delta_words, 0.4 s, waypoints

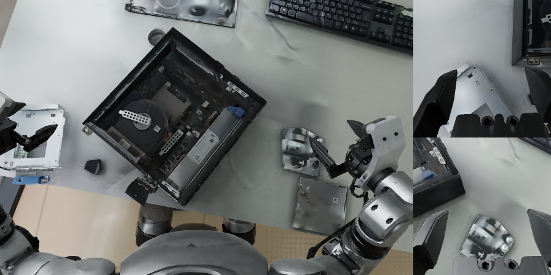R 279 516 106, -32 58 75, 92 0 39, 84. L -301 551 138, 37 71 60, 84 2 -54, 74. Camera 709, 6 98 18, 100 -6 0

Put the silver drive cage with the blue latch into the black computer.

L left 43 down 28 near 45 tipnear 11 cw 30 tipleft 14 close 18
